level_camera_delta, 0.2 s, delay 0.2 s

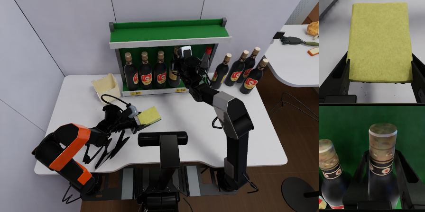R 96 559 653, -24 5 97, 97 -1 24, 28. L -50 736 395, 83 38 42, 45 1 -89, 63. Camera 838, 2 84 54, 100 -2 0

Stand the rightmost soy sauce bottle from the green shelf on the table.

R514462390512489508472 L500500500500500500460
